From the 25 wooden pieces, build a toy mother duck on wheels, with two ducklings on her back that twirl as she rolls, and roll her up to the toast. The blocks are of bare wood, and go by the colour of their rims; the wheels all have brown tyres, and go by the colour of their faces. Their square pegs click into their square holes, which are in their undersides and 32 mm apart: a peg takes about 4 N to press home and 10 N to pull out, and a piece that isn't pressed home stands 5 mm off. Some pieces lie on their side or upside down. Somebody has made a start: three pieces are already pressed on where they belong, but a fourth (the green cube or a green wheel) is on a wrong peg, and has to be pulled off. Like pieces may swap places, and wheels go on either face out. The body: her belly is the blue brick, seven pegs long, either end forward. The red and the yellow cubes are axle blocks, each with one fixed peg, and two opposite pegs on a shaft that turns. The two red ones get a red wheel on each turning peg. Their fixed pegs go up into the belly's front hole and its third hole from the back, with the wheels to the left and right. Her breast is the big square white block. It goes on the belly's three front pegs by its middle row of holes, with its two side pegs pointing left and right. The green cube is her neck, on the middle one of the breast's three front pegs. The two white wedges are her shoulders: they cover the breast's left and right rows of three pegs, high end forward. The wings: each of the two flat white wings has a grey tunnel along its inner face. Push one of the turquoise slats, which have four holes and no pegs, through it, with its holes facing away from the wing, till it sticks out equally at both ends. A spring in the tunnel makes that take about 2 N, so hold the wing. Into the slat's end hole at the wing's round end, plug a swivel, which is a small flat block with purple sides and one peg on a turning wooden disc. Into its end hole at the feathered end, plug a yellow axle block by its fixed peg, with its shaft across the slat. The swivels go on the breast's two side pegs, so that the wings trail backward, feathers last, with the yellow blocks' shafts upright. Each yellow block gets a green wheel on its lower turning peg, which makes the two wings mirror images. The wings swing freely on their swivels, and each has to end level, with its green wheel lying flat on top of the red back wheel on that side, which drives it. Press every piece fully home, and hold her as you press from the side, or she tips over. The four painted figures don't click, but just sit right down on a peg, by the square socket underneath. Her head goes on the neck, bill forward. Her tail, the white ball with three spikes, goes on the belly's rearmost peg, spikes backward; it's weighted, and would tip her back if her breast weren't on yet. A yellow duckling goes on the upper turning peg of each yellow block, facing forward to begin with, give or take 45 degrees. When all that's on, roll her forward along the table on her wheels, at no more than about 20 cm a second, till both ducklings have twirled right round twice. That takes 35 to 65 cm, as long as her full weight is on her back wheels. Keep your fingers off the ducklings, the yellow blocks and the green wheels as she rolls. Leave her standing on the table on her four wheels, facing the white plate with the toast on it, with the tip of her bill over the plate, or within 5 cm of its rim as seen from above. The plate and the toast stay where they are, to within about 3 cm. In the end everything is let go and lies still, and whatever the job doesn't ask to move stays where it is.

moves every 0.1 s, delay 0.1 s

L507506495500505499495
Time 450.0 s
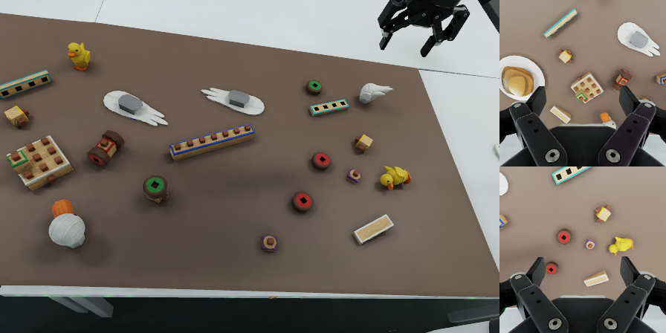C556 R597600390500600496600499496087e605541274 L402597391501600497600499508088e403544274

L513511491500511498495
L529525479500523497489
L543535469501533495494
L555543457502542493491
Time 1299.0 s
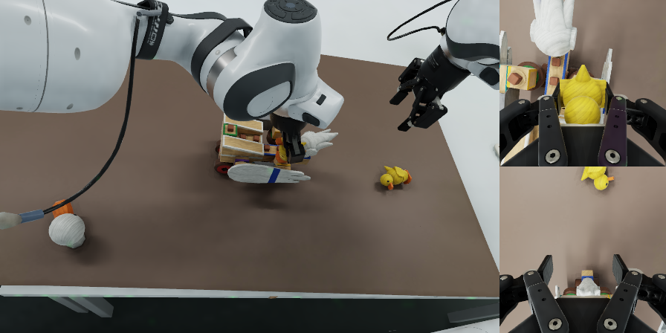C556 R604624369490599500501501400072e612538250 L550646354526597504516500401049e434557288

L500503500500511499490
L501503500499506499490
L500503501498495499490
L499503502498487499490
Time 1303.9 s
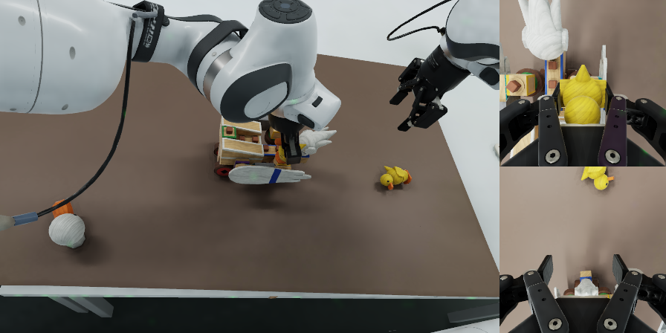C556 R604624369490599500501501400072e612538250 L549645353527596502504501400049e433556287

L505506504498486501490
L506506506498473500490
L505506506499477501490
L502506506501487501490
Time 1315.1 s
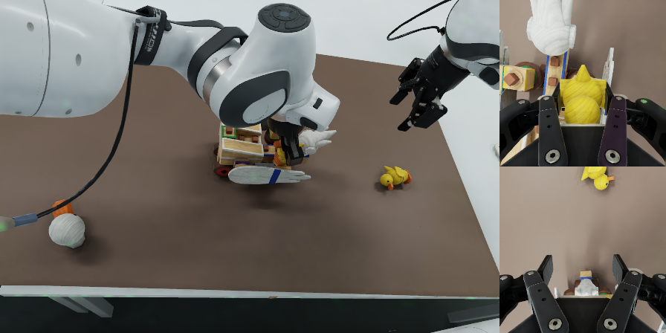C556 R604624369490599500501500400072e612538250 L549648354527596505521500402049e434556287

L500505501
L500505501
L500505501
L500503500
L500500500
L500500500500500500515
L500500500500500500515
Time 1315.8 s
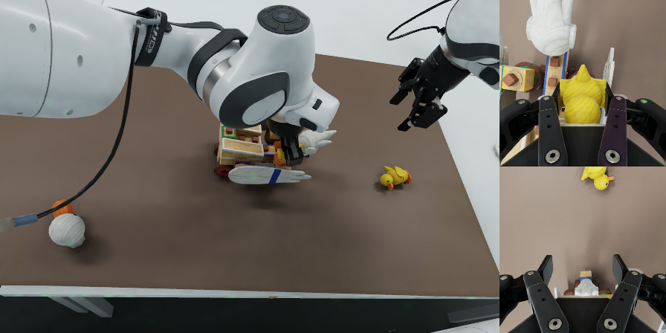C556 R604624369490599500501500400072e612538250 L549648354527596505521500402049e434556287

L500500500500500500515
L500500500500500500512
hold
L501498501
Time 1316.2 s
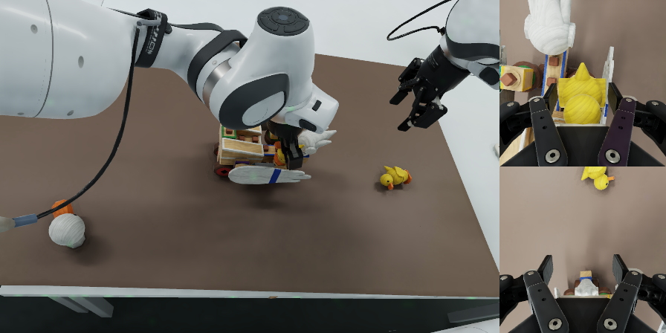C556 R604624369490599500501500400072e612538250 L549649354527596505521499402064e434556287

L501498501
L500498501
L500498501
L500498501
L500498500
L500498500
L500498500
L500498500
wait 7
L498496499
L497492499
L494480498
L490470497
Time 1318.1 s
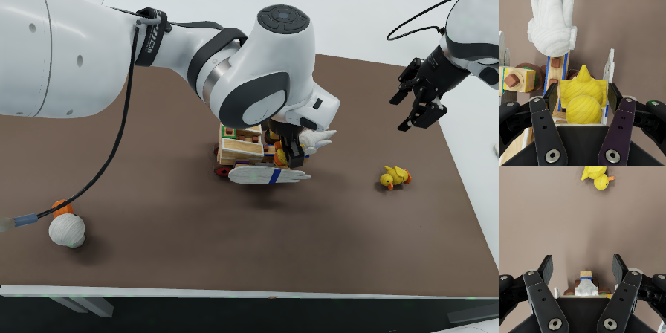C556 R604624369490599500501500400072e612538250 L550647354528596506521500402064e433556286

L477464493497497501511
L464463489494494500511
L442474483490488500519
L424486477488484500510
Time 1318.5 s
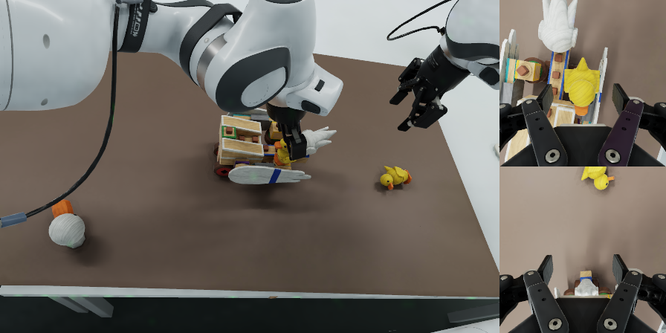C556 R604624369490599500501500400072e612538250 L544635353529596503527494404075e429551280

L410498471483478501509
L402504466480473502500
L400505464475466505500
L400505464471460506500
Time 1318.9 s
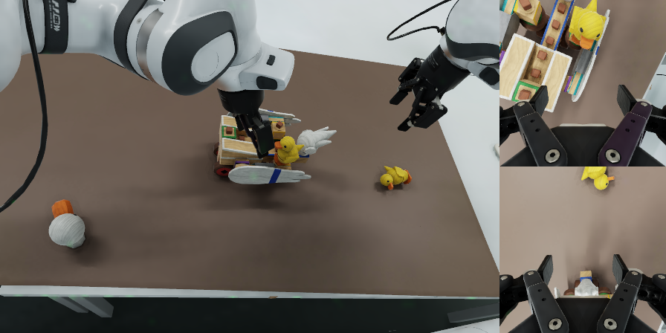C556 R604624369490599500501500400072e612538250 L520633345531595489549475417084e419544268

L403504464467455509500
L406504465465453511500
L408504465463453515500
L411504466462453517500
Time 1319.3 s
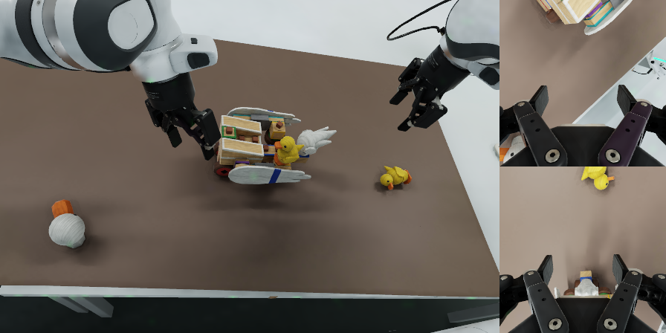C556 R604624369490599500501500400072e612538250 L492633336531590469581458459084e413541257

L414508466463455519500
L417512467464458520500
L422525468469464519500
L426536469473469518500
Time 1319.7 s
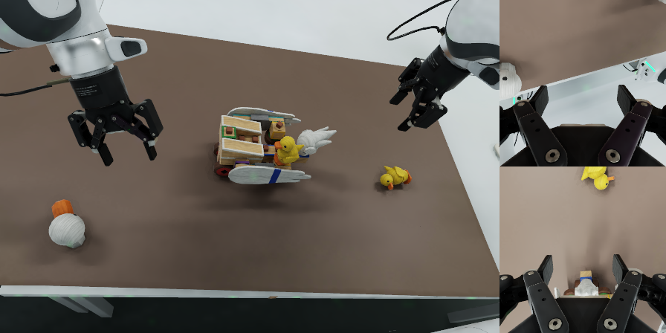C556 R604624369490599500501500400072e612538250 L466635328533581451594468511084e409540254

L429548469476475518500
L428555469478479518500
L434553472481484517500
L442549477483487515500
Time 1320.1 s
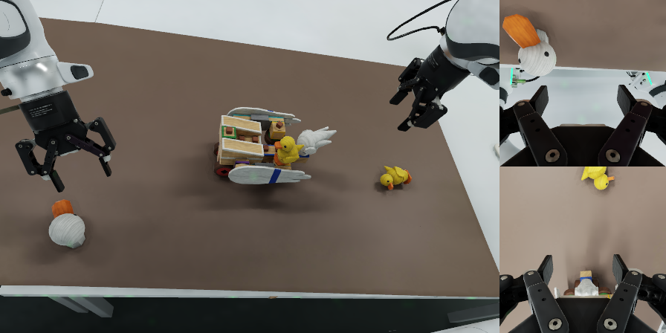C556 R604624369490599500501500400072e612538250 L447648320537573442591485539084e407540256

L459538483488491512500
L473529488492495510500
L485524489495498509500
L491522487497499508500
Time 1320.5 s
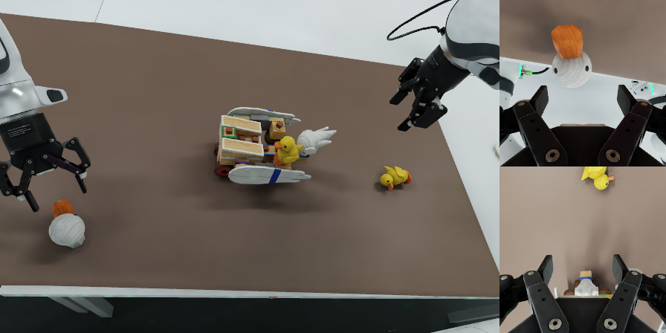C556 R604624369490599500501500400072e612538250 L439655317538569439588494547084e406541259

L493521487498500507500
L495520487499501507500
L495516490499501507500
L495513492499501506500
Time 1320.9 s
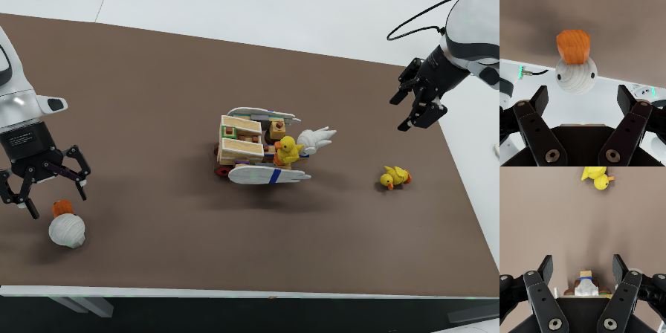C556 R604624369490599500501500400072e612538250 L439659314537569438588495548084e406541260

L495510494499501506500
L494509495499501506500
L494509495499501506500
L494509495499501506500
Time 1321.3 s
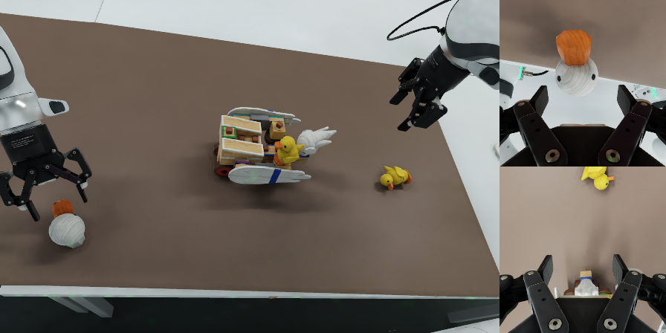C556 R604624369490599500501500400072e612538250 L440659314537569438588496548084e406541259

L494508495499501505500
L495506497499501504500
L496503499
L497502500
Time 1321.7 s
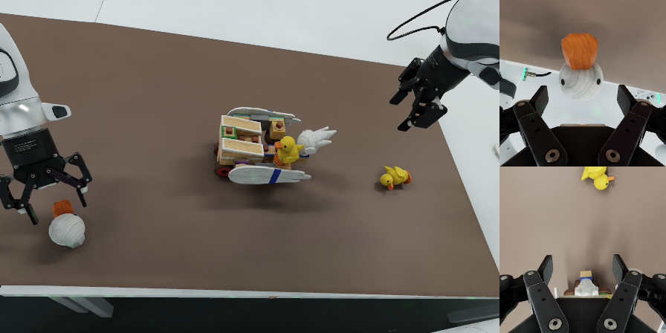C556 R604624369490599500501500400072e612538250 L438661313533570437588500547084e406541260

L498501501
hold
hold
hold
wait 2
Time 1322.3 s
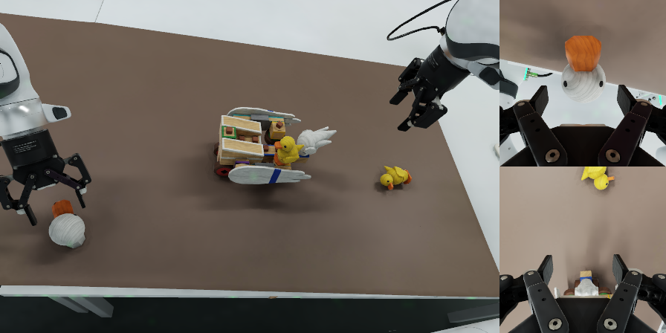C556 R604624369490599500501500400072e612538250 L438661313533570437588501547084e406541260

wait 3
L503503498
L505507494
L506511491
L507513489
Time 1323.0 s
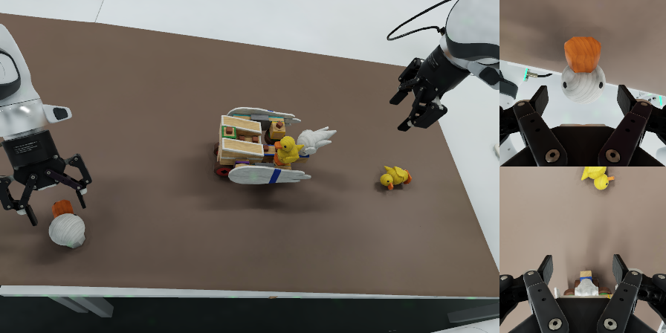C556 R604624369490599500501500400072e612538250 L438662312532571437589501546084e407541260

L507512489
L507510490
L508508491
L509508491501499497500
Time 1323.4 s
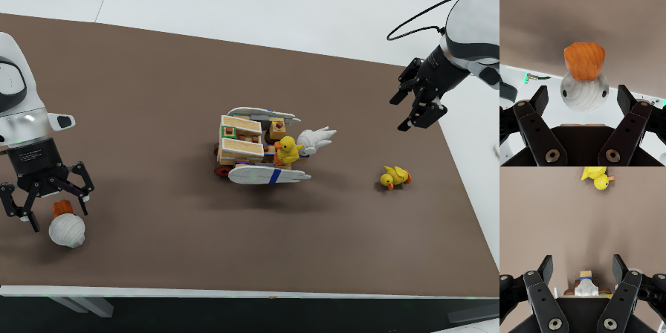C556 R604624369490599500501500400072e612538250 L439666310531571436589502546084e407541261

L509507491501499497500
L510506491501498497500
L510505492501498496500
L510503493501498496500
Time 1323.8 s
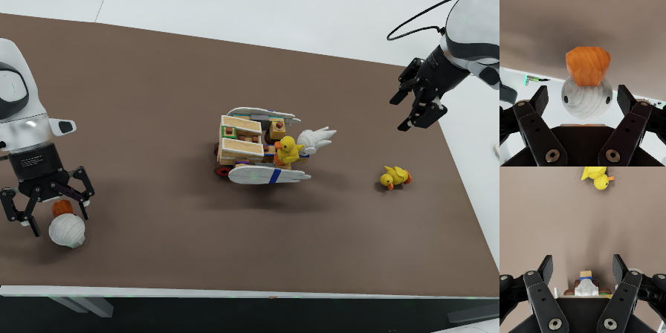C556 R604624369490599500501500400072e612538250 L439668309530571436589503546084e407541261

L511501495501498496500
L511500496501499496500
L511500496501499496500
L511500496501498496500
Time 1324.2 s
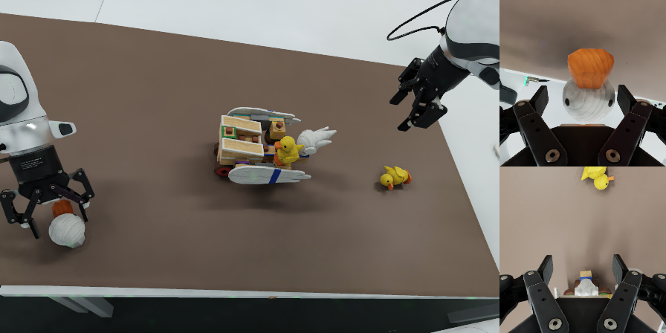C556 R604624369490599500501500400072e612538250 L439668308531571436589503546084e407541261

L509500496501498496500
L506499497501499498460
L502498498501499499460
L500497500501499499460
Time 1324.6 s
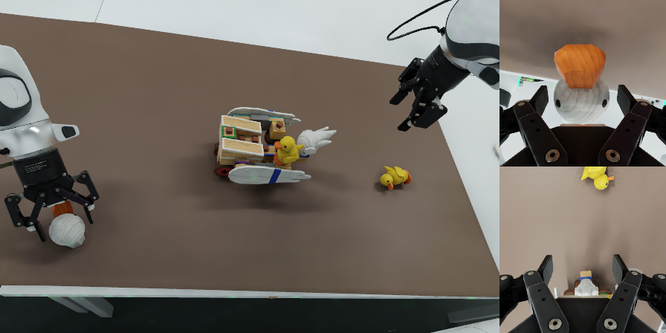C556 R604624369490599500501500400072e612538250 L442669307533570437589500546068e407541261

L499497500501500500460
L498497500500500500460
L499497500500500500460
L499498499500500500460
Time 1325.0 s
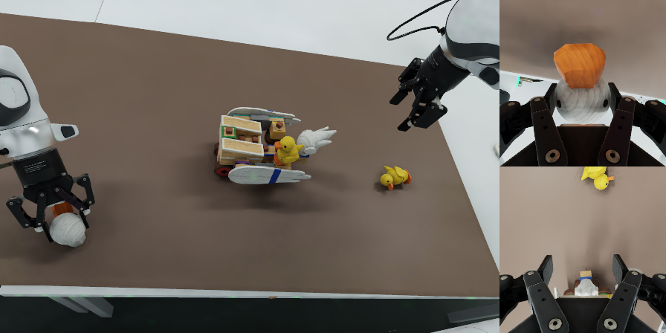C556 R604624369490599500501500400072e612538250 L441668308534570437588499547063e407541260

hold
hold
hold
hold
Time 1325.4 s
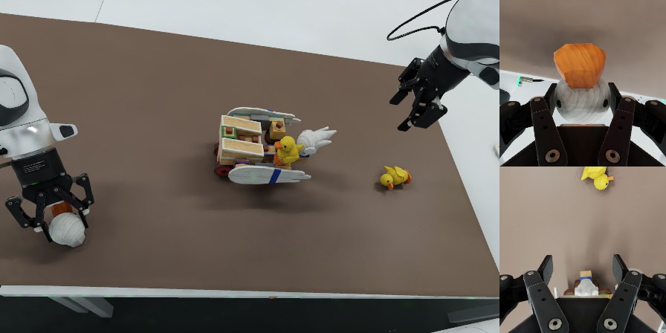C556 R604624369490599500501500400072e612538250 L441668307534571438588499547063e407541260

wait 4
L500496500
L500492501
L507483506500497500490
L513475512501494500490
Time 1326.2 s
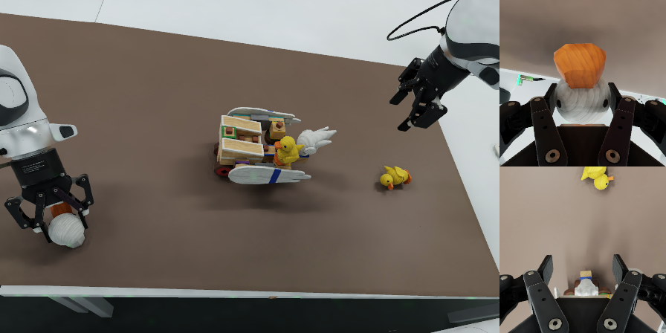C556 R604624369490599500501500400072e612538250 L441667307534570437588499547063e407541258

L530468525502487501490
L543464535502481503490
L555463543502476504490
L562463547501474504490
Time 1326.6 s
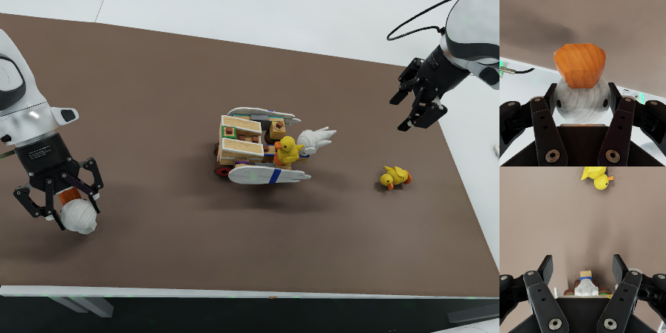C556 R604624369490599500501500400072e612538250 L452657315544571445580497560063e408540255

L565466550502472505490
L566468552502471505490
L566469552501471504490
L566469552500470502490
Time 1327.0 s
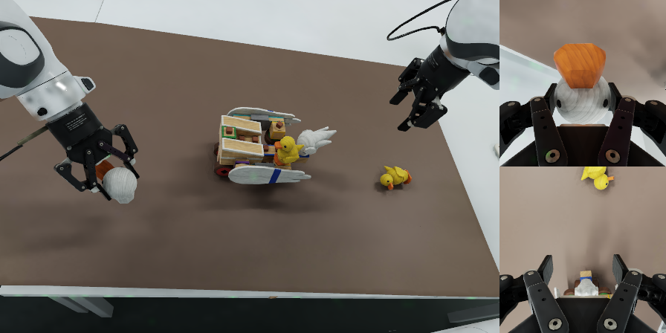C556 R604624369490599500501500400072e612538250 L471647329555574461560497580063e409540252

L566468553499470500490
L567468554498470499490
L567469554497471497490
L569470556496471496490
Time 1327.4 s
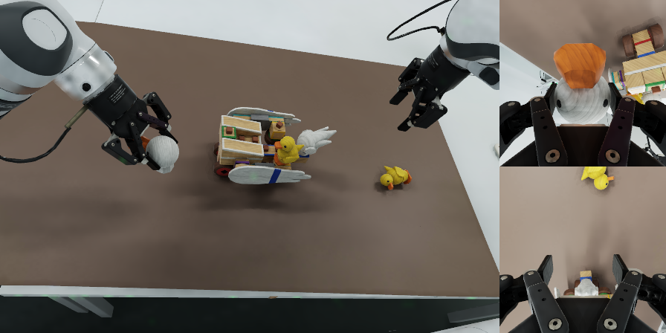C556 R604624369490599500501500400072e612538250 L490635343565573480534496594063e411540252

L570472557495471495490
L570474558495471495490
L562479551495476495490
L553483544495480495490
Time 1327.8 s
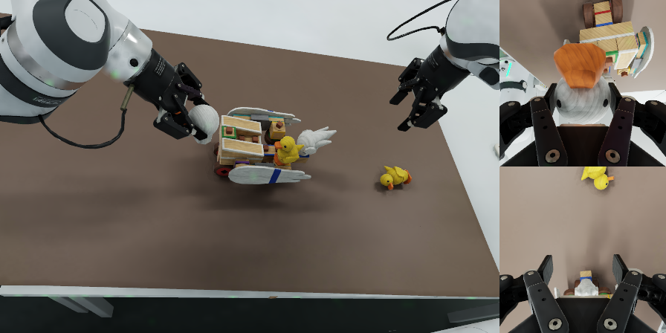C556 R604624369490599500501500400072e612538250 L508626356571571498506496600063e413541255

L536493533496486496490
L523502525497491497490
L515511518497494497490
L511517514497496498490
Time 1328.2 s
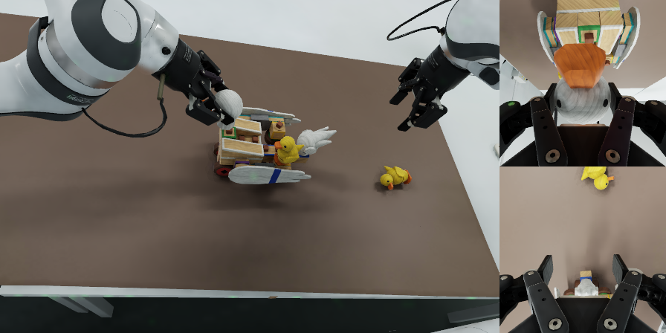C556 R604624369490599500501500400072e612538250 L515624361572569504497498600063e414541260

L510517512498497498490
L510516511499497498490
L509512510
L508508509
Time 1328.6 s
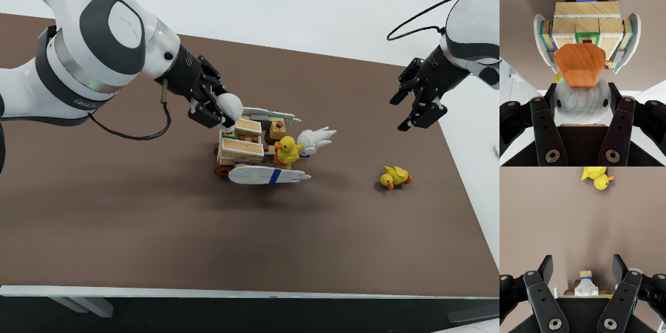C556 R604624369490599500501500400072e612538250 L516628362573569503495500600063e415542263

L507506508
L507505508
L507505508
L507505508
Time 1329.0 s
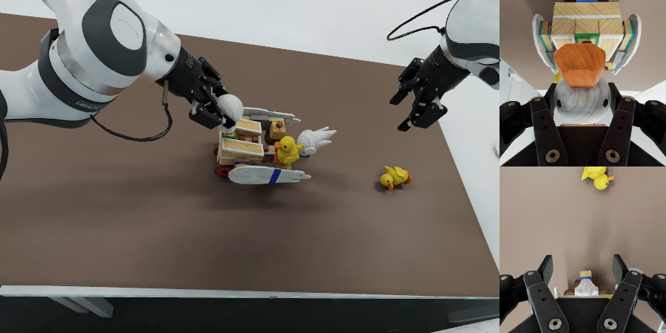C556 R604624369490599500501500400072e612538250 L516628363573568504495500600063e415542264

L506505507
L505503506
L503500505
L502498505
